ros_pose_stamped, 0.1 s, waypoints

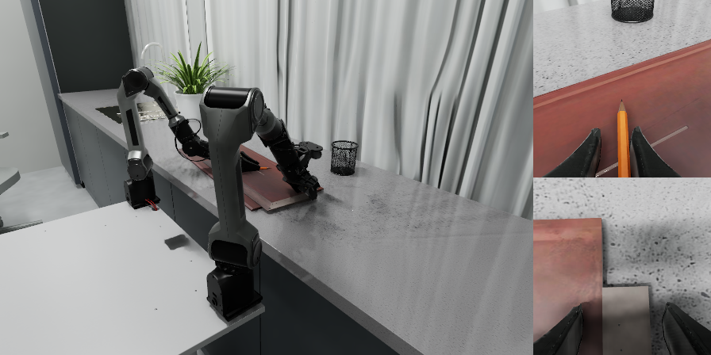R 318 -166 22, 53 -5 -85, -9 -100 0, 51. L 324 92 20, 81 -50 -30, -54 -84 -6, 19. Camera -288 -780 430, 55 73 -39, 80 -60 0
right_pose: {position: {x: 0.3181, y: -0.1664, z: 0.0218}, orientation: {x: 0.961, y: -0.041, z: 0.275, w: 0.014}}
right_gripper: {position: 0.0514}
left_pose: {position: {x: 0.3243, y: 0.0925, z: 0.0203}, orientation: {x: 0.769, y: -0.243, z: 0.573, w: 0.143}}
left_gripper: {position: 0.0193}

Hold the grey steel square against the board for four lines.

right_pose: {position: {x: 0.3181, y: -0.1664, z: 0.0518}, orientation: {x: 0.960, y: -0.041, z: 0.276, w: 0.016}}
right_gripper: {position: 0.0598}
left_pose: {position: {x: 0.3243, y: 0.0925, z: 0.0283}, orientation: {x: 0.766, y: -0.240, z: 0.579, w: 0.142}}
left_gripper: {position: 0.0213}
